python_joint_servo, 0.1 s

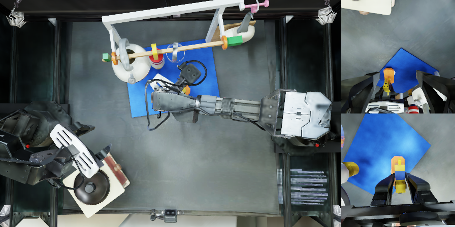R joints -9 31 -15 -15 86 130, 115 -26 88, 24 -24 -94, -71 -71 0, 26. L joints -22 -26 31 19 75 110, -25 198 214, 23 -25 -94, 72 69 -2, 61. Camera 3 -10 870, 6 1 -100, 0 -100 -1
right.servo_j([-0.162, 0.537, -0.264, -0.265, 1.496, 2.264])
right.gripper.move(0.026)
left.servo_j([-0.380, -0.455, 0.536, 0.331, 1.315, 1.912])
left.gripper.move(0.061)

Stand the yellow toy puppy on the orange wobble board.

right.servo_j([-0.165, 0.557, -0.290, -0.252, 1.498, 2.301])
right.gripper.move(0.015)
left.servo_j([-0.378, -0.444, 0.540, 0.340, 1.315, 1.915])
left.gripper.move(0.063)
